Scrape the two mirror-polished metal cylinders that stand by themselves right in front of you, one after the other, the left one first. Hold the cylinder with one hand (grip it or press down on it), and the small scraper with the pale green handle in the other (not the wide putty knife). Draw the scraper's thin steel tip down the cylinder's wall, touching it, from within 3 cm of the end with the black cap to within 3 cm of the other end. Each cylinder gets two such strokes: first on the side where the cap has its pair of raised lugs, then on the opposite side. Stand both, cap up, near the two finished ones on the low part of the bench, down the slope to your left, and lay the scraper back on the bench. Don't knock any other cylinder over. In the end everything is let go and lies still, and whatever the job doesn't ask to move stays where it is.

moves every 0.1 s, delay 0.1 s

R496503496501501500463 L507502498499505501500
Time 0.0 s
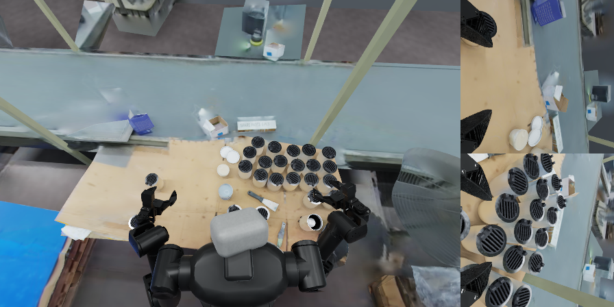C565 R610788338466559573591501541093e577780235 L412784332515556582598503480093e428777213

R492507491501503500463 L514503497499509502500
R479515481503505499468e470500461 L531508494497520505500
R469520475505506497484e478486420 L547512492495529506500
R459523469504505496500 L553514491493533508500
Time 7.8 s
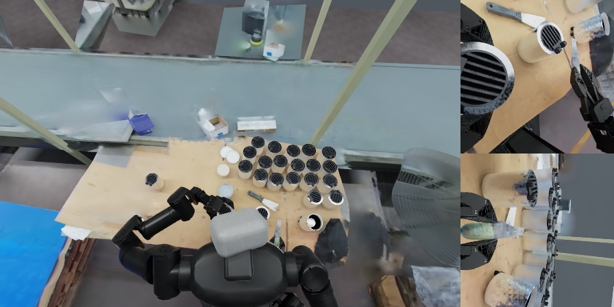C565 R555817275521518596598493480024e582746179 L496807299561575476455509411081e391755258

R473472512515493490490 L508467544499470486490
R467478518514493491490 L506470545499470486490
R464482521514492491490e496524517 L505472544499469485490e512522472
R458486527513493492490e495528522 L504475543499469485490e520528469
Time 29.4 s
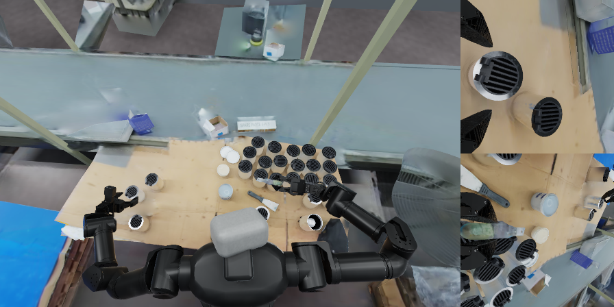C565 R550792341429560536517464592024e634712251 L348828334519576562596500471093e382748229

L567478494497533498500
L569488495497531498500e495492507
L574496493497530498500e499498510
L574495496498528498500
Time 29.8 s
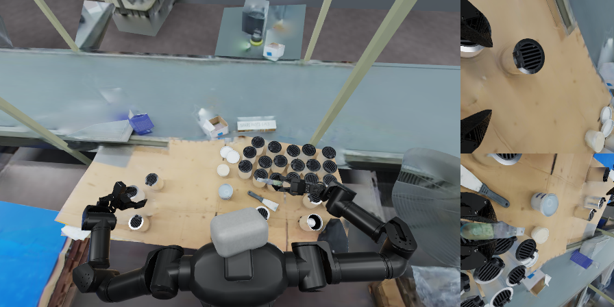C565 R550792341429560536517464592024e634712251 L373819332545577545575496433093e378740228

L575497495498527498500
L575498494499526498500
L575499491499525499500
L575499490500524499500
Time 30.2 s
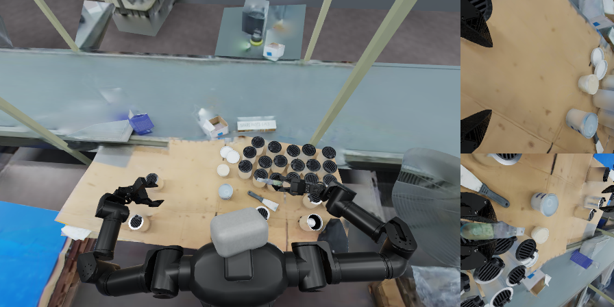C565 R550792341429560536517464592024e634712251 L402816332559577525545494411093e378741234

L575499489500524499500e511518517
L576499487500523499500e515522519
L578498487501522499500
L577497486501522499500
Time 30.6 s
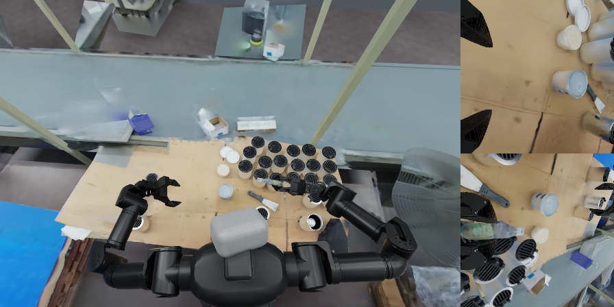C565 R550792341429560536517464592024e634712251 L431816329564577505514494401093e381746242

L576497484501521499500
L576496483502521500500
L576495480502521500500
L576493479502521500500
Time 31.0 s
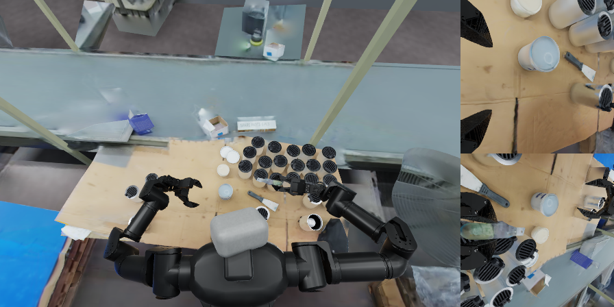C565 R550792341429560536517464592024e634712251 L459814324562578489486497401093e389754252

L575492479502521500500
L575491478502521500500
L574490477502522501500
L574490477502522501500
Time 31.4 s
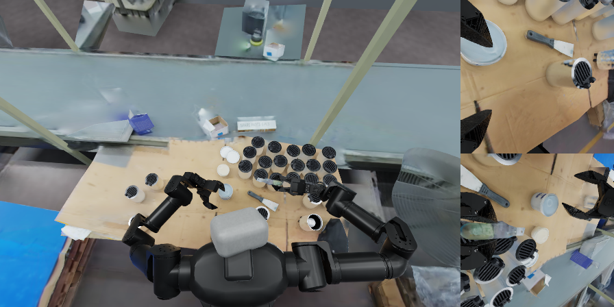C565 R550792341429560536517464592024e634712251 L488811318555580475458500409093e402761265

L573489478501522501500
L572489477501522502500
L565490481501521501500e551487542
L558491483501520501500e548480539
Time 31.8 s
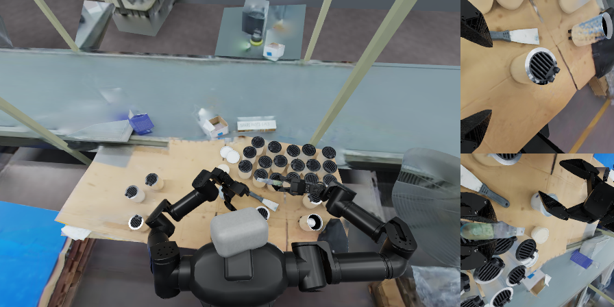C565 R550792341429560536517464592024e634712251 L516807311544581461434500425093e422763280

L537496492501513502500
L526497492500509501500
L511501496499504501500e509491510
L505500497e502493507
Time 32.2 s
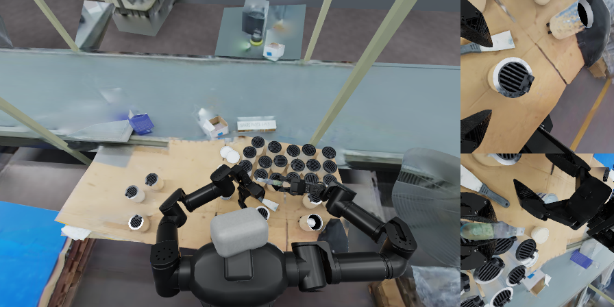C565 R550792341429560536517464592024e634712251 L530804309536582455422500437093e434757290

L499502499
L499502498
L499502497
L500502497
L500502497
L500502497
L500502497
L500502497
L500501498
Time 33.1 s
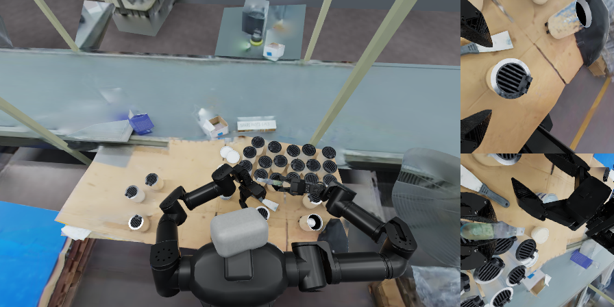C565 R550792341429560536517464592024e634712251 L530805309536582455422500438093e434756292

hold
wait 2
L503503496
L505507493
L510517486
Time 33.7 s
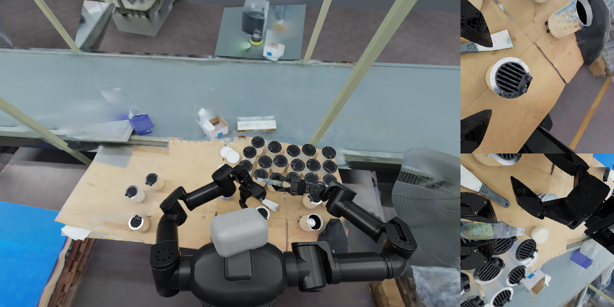C565 R550792341429560536517464592024e634712251 L531806308535582455422500438093e435756292

L513526482e503501500
L514532479e505502499
L511533482
L511529484
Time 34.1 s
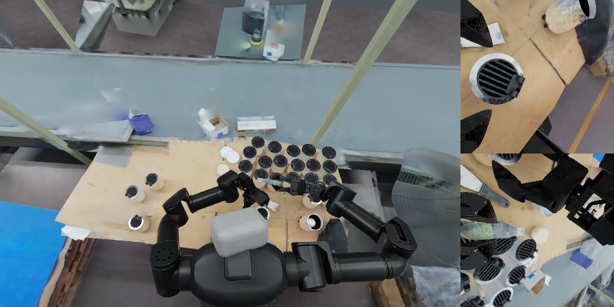C565 R550792341429560536517464592024e634712251 L536816302536582455422500438093e436758291

L510526484
L507518489
L505512492
L503505497500500500460
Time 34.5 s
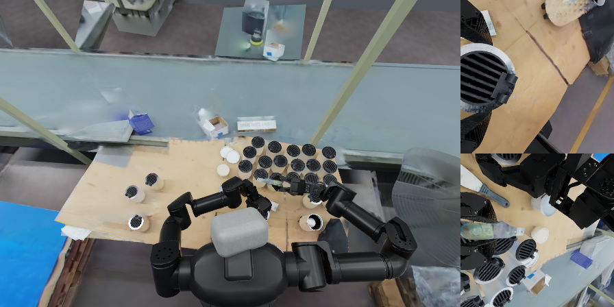C565 R550792341429560536517464592024e634712251 L540824297535582455422500438093e440761288

L501502499500500500460
L501500501501500500460
L500500501501500500460
L500500501500500500460
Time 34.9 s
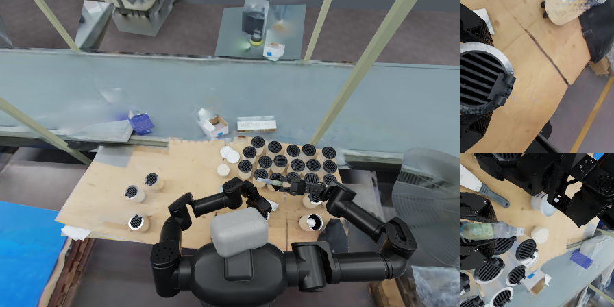C565 R550792341429560536517464592024e634712251 L540825296535582455421500438080e440761288

L500500501500500500460
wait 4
R496499498501501501490 L499492503501498499490
R491498496502501502490 L497484504501497499490
R484496492502501503490 L485468516504490496490
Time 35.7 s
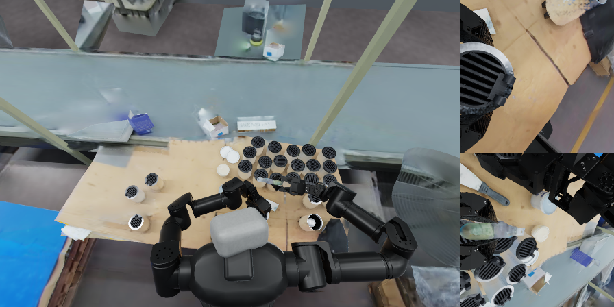C565 R550792341429559538518463591024e634711251 L539824296536582456422500437080e437761287

R482495491503502503490 L473457527507484494490
R483496491502503503490 L462456535510479493490
R485497491502502502490 L460459533510478492490
R486496492502503502490 L457463531510478492490
